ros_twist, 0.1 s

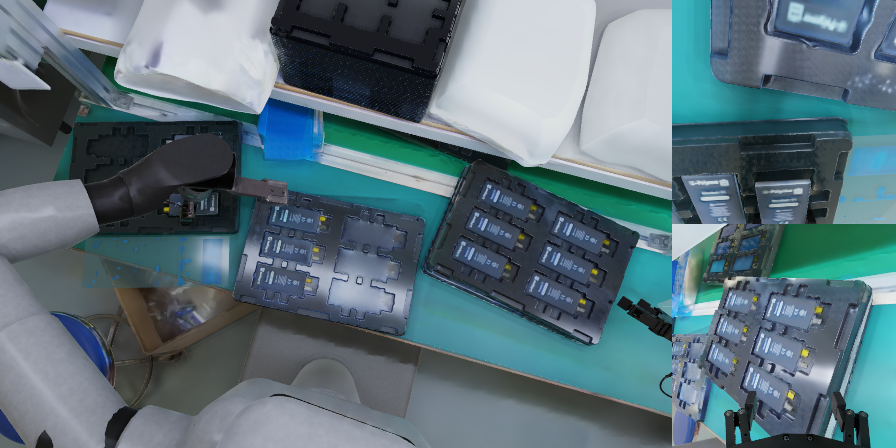R 342 -469 122, 47 63 -62, 17 -75 -64, 71. L 322 362 39, -10 36 -93, -96 -27 0, 42. Camera 184 22 998, 18 5 -98, 27 -96 0

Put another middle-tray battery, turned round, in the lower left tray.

right_twist: {linear: {x: 0.000, y: 0.000, z: 0.000}, angular: {x: 0.00, y: 0.00, z: 0.00}}
right_gripper: {position: 0.071}
left_twist: {linear: {x: 0.012, y: 0.010, z: -0.002}, angular: {x: 0.03, y: -0.02, z: 0.00}}
left_gripper: {position: 0.032}
